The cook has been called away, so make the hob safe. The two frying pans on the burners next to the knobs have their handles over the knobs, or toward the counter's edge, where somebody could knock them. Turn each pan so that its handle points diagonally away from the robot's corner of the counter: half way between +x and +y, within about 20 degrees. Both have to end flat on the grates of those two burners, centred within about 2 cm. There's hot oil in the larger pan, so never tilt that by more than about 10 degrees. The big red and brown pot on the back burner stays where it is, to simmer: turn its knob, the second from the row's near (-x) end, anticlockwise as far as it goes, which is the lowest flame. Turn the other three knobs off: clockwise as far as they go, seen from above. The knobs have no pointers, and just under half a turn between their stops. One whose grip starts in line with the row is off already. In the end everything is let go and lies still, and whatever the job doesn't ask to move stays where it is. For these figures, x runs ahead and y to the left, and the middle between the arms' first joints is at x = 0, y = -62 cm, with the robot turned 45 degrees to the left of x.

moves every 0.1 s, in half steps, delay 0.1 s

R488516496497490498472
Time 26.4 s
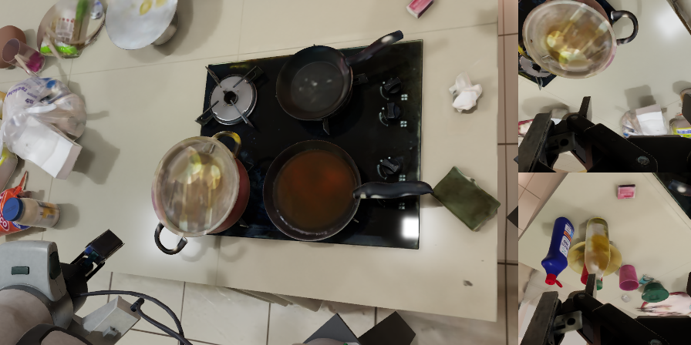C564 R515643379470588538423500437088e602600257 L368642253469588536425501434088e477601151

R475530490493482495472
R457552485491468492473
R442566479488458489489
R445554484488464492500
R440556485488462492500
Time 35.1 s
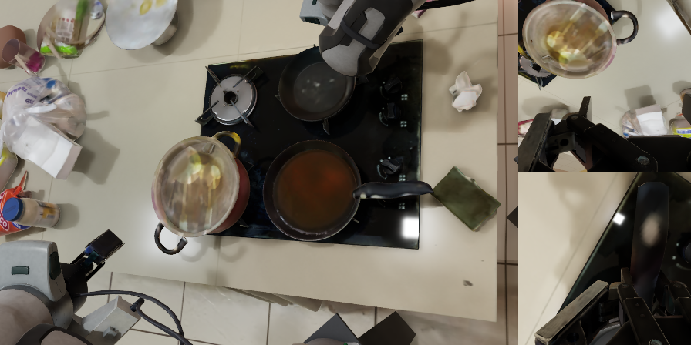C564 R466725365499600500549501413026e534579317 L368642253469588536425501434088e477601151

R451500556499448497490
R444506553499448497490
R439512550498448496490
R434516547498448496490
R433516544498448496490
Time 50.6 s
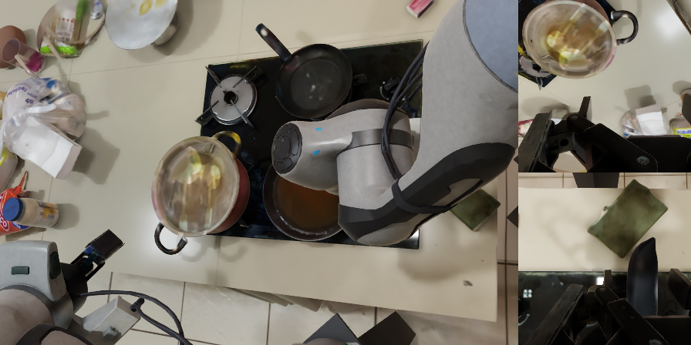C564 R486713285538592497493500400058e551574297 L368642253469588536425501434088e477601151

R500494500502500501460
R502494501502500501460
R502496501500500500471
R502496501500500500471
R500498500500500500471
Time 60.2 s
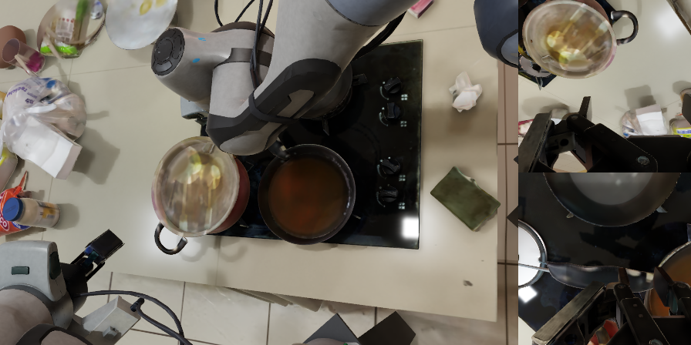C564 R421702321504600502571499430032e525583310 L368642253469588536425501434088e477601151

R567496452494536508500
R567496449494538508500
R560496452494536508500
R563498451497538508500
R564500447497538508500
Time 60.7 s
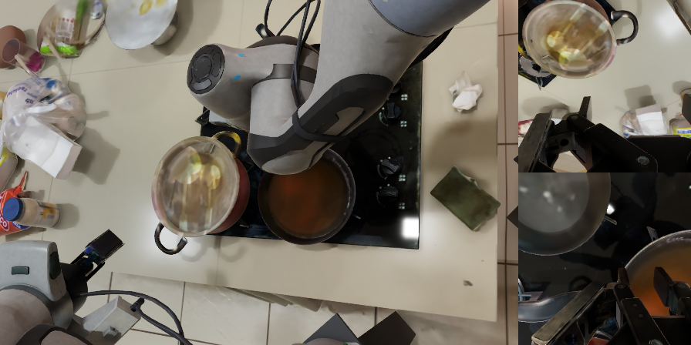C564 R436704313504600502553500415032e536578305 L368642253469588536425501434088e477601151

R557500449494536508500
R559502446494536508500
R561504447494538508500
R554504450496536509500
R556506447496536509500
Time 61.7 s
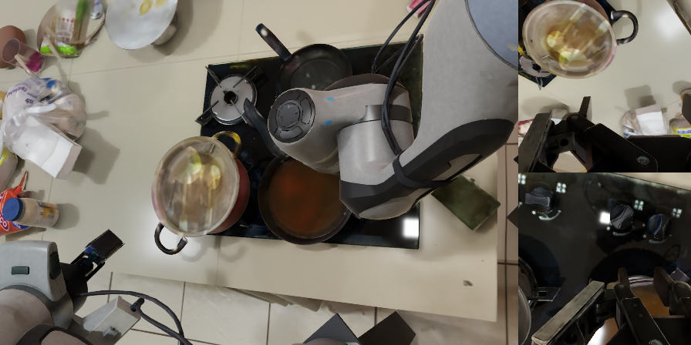C564 R463712295504600502509502400032e553574298 L368642253469588536425501434088e477601151

R545520453496532509500
R538538458496528509500
R528546463496524509500
R511550474495516507500
R495550479494510505500
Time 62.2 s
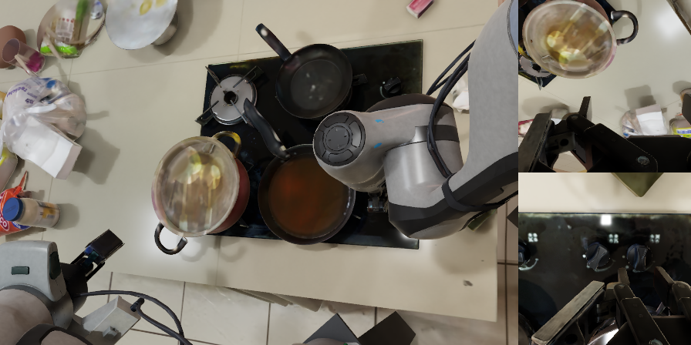C564 R474719290502600503491503400032e556574296 L368642253469588536425501434088e477601151

R480550484495506504500
R473550486493504503500
R471546490
R470542494
R469528496
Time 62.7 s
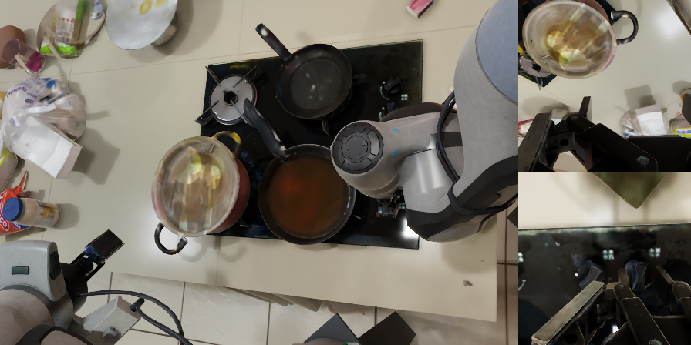C564 R476728288502600501489502401032e550574297 L368642253469588536425501434088e477601151

R467524494
R466518493
R466516493
R466516493
R466518493
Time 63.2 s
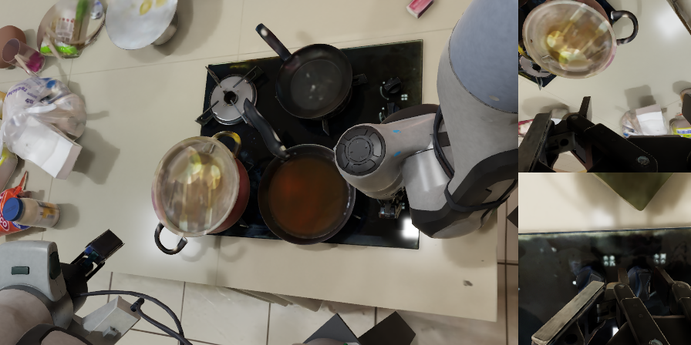C564 R476731288502600501489502401032e544575298 L368642253469588536425501434088e477601151

R466518493
R466516493
R466512493
R465506495
R462504495
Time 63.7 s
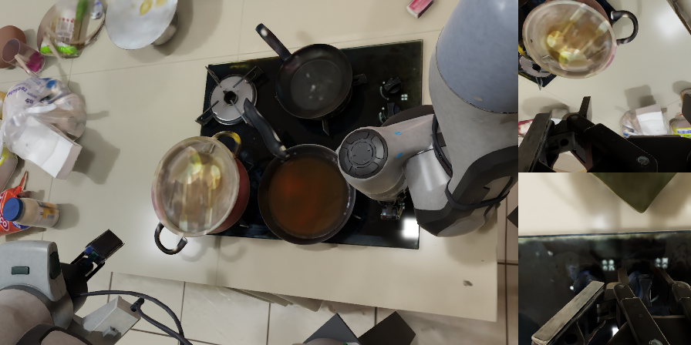C564 R477734288502600501489502401032e541576299 L368642253469588536425501434088e477601151

R462502495
R462500495
R469502496
R479504495
R491504496
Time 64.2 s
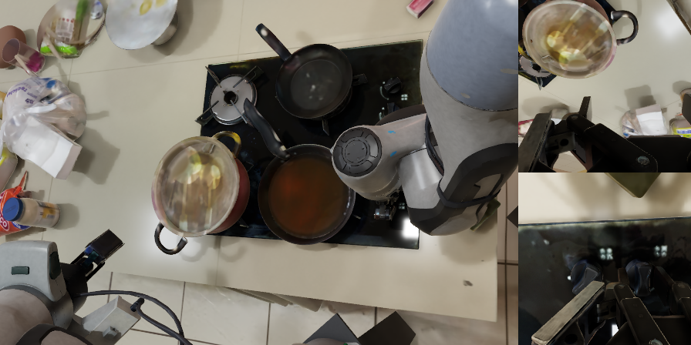C564 R472734288500600500488500401032e539577300 L368642253469588536425501434088e477601151

R497502498
hold
R503496502
R503496502
R503496502
R502496504
R502496504
R502496504
R502496504
R502496504
R502496504
R502496504
R503496502
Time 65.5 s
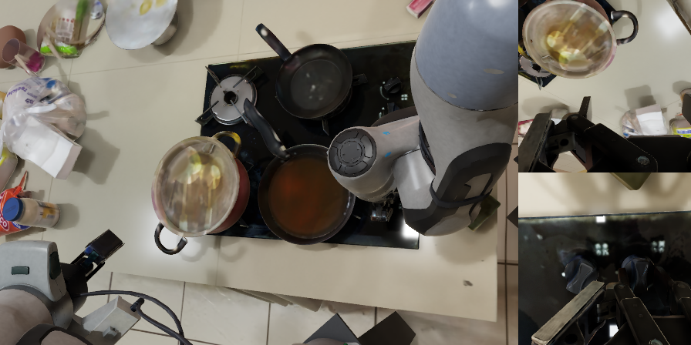C564 R471734287501600499489499401032e537577300 L368642253469588536425501434088e477601151

R505496503
R505498503
R506500502
hold
hold
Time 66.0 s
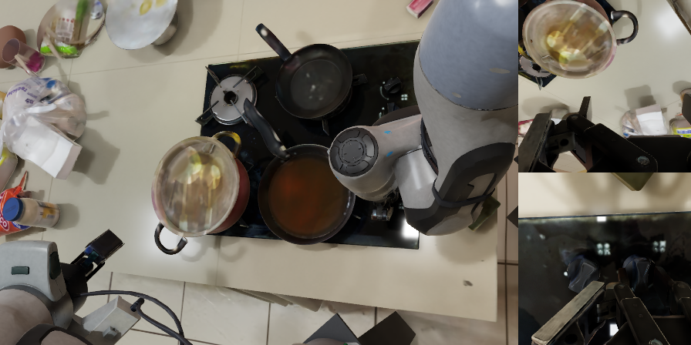C564 R472734288500600500489500401032e538577300 L368642253469588536425501434088e477601151

hold
hold
hold
R498500499500500500468
R498500499500500500468
R498500499500500500470
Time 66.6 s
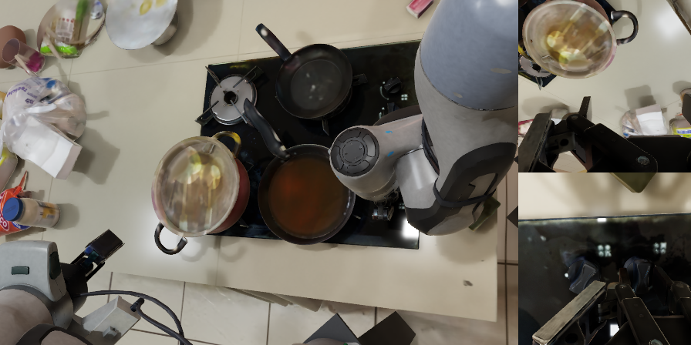C564 R472734287500600500490500401015e538577300 L368642253469588536425501434088e477601151

R499500504500502500485
R499500504500502500485
R499500504500502500485
R499500504
R499500504
R499500504
R499500504
R499500504500528500490
R499500504500556500490
R499500504500598500490
R499500504500624500490
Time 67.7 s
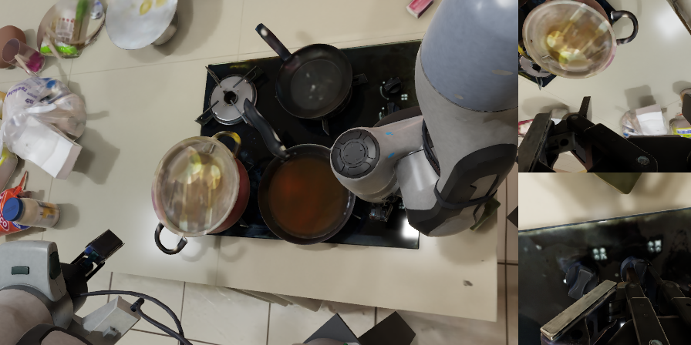C564 R472734287500600500468500405015e538577300 L368642253469588536425501434088e477601151

R499500504500642500490
R499500504501650498490
R498500506501654498490
R500500507501656498490
R500500507501634498490
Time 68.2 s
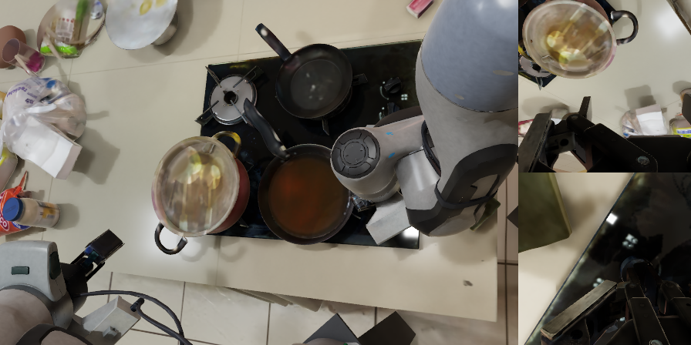C564 R472734287500600499405499469015e538577300 L368642253469588536425501434088e477601151

R500500507501614498490
R501500506501572498490
R501500506501538498490
R501500506501518498490
R501500506501514498490
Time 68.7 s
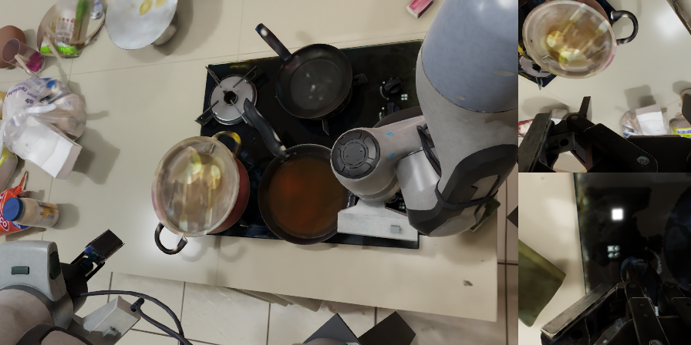C564 R472734287499600499401499513015e538577300 L368642253469588536425501434088e477601151

R501500506501512498490
R501500506501512498490
R501500506501512498490
R501500506501510498490
R503498507501510498514
R504496505501510498508
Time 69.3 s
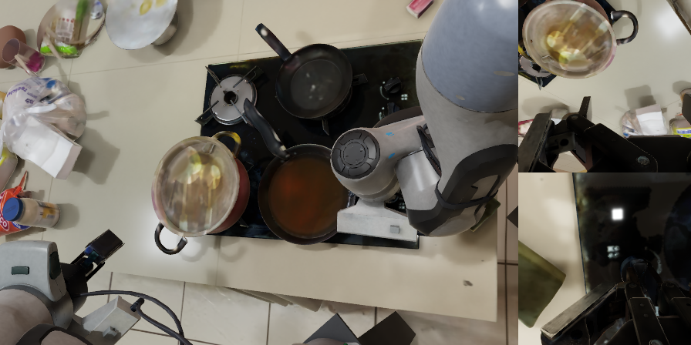C564 R472734287499600499401499513015e539577299 L368642253469588536425501434088e477601151

R504478505501510498508
R505458503501508498500
R509458526501492498508
R512464550501474498509
R516476555499470497508
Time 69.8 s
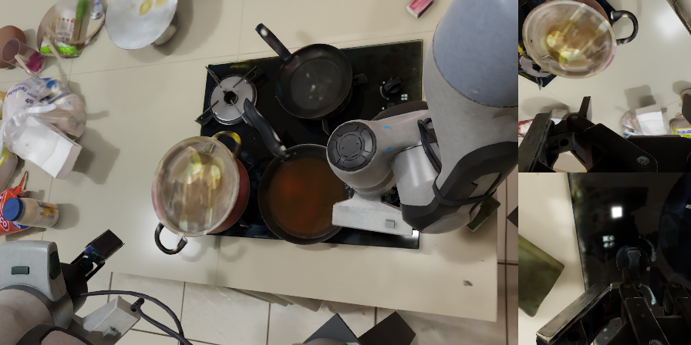C564 R471729291499600500401499512032e543576299 L368642253469588536425501434088e477601151

R517488560499466497500
R517494553498464496500
R514496543498466496500
R511498527498476496500
R508498510498448496500
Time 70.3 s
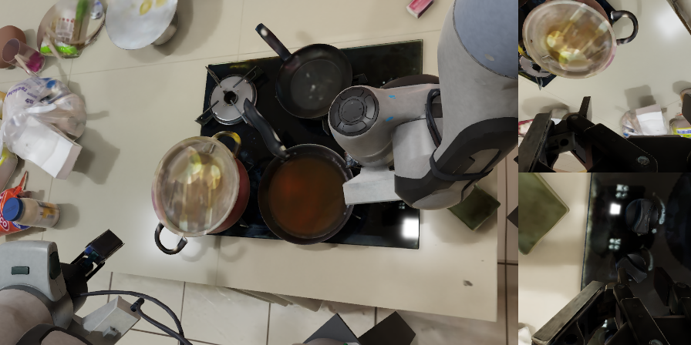C564 R473728303499600501400499491032e547575300 L368642253469588536425501434088e477601151

R507498497499416497500
R506498492499388497500
R507498490499376497500
R505506489499396497500
R505512486499418497500
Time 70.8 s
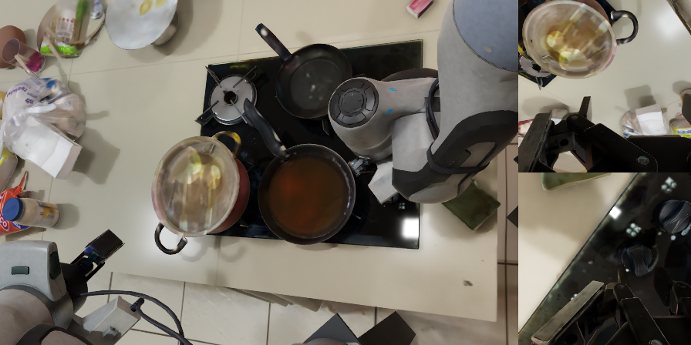C564 R473728304500600501425500434032e547575301 L368642253469588536425501434088e477601151

R503520485498450499500
R500526486498472499500
R499528487498486499500
R499534487498492499500
R496536488498494499500
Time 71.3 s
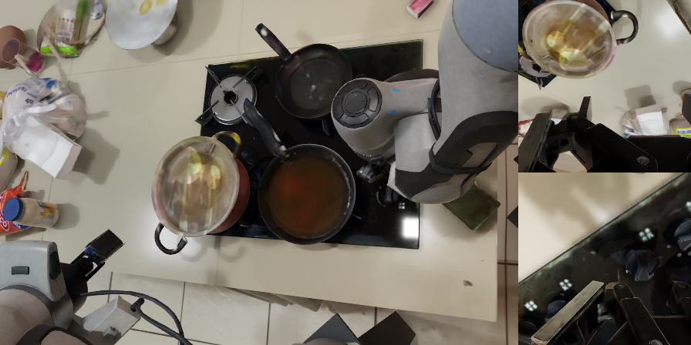C564 R474729304499600501439500421032e546575301 L368642253469588536425501434088e477601151

R496532488
R495530489
R495526489
R494522491
R494518491
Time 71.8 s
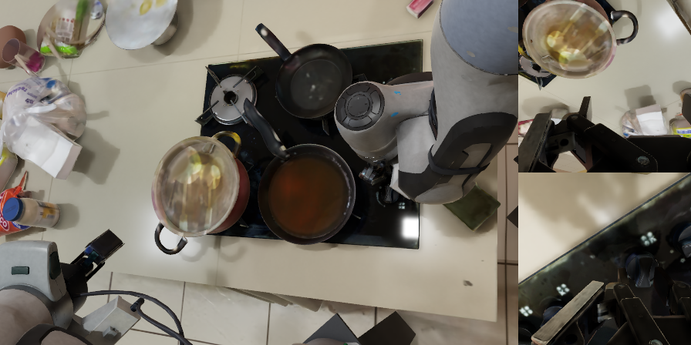C564 R474732303499600500440500420032e543575302 L368642253469588536425501434088e477601151

R494516491
R494516491
R494514491
R494512491
R492506494
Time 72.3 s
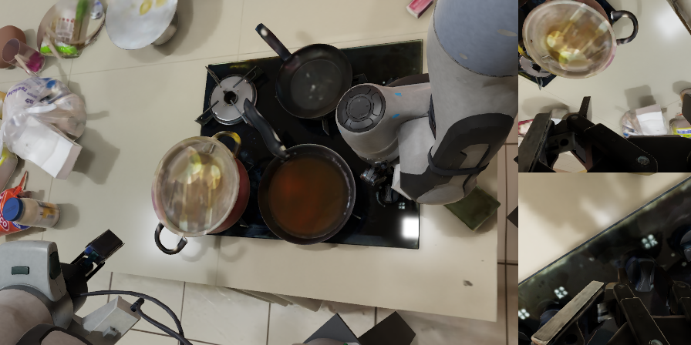C564 R475733303500600500441500419032e541576302 L368642253469588536425501434088e477601151

R492502497
R494498498
hold
hold
R503498499
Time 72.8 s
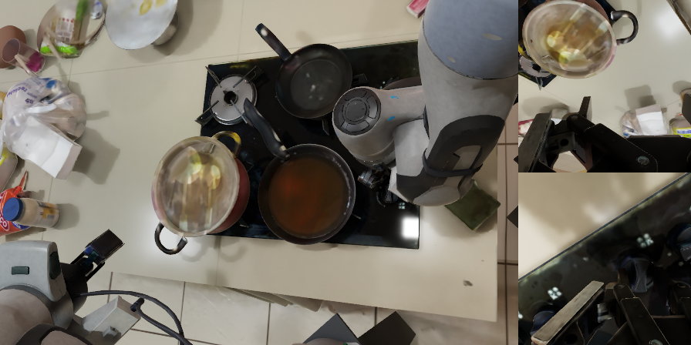C564 R473734302500600500441500419032e539576303 L368642253469588536425501434088e477601151

R504498501
R504498501
R504498501
R504498501
R504498501
R504498501
R504498501
R504498501
R504498501
R504498501
R504498501
R502498501
R502496501
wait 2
R502496501500500500468
R502496501500500500468
R502498501500500500470
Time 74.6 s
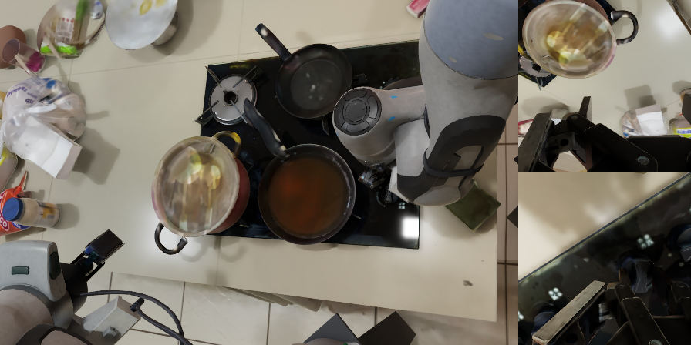C564 R473734302500600500441500419015e540576303 L368642253469588536425501434088e477601151

R502500501500500500485
R504498505500500500485
R504498505500500500485
R504498505
R504498505
R504498505
R504498505
R504498505500472500490
R504498505500446500490
R504498505500406500490
R504498505500378500490
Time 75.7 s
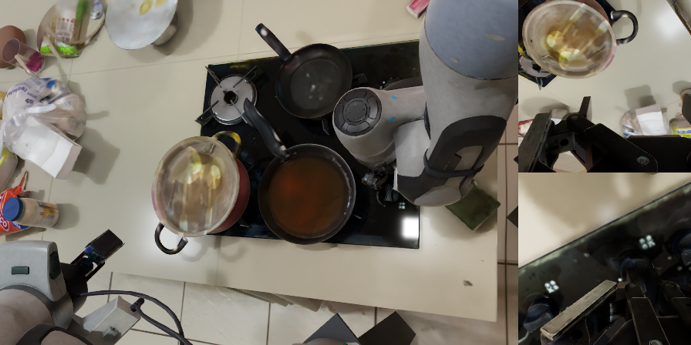C564 R473734302500600500460500408015e540576302 L368642253469588536425501434088e477601151

R504498505500360500490
R504498505500352500490
R504498505498348499490
R504498505498348499490
R503498507498346499490
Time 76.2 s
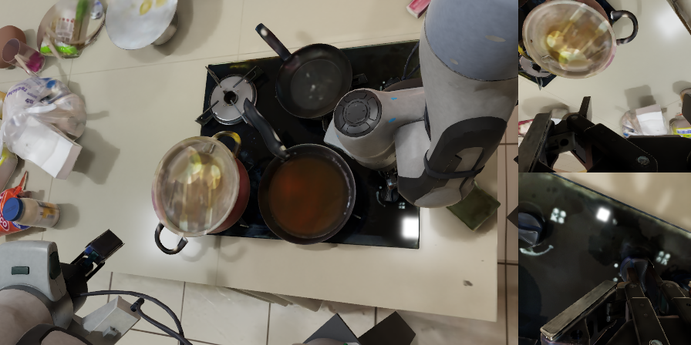C564 R473734302500600501548501412015e540576302 L368642253469588536425501434088e477601151

R503498507498344499490
R503498507498364499490
R503498507498386499490
R503498507498428499490
R503498507498462499490
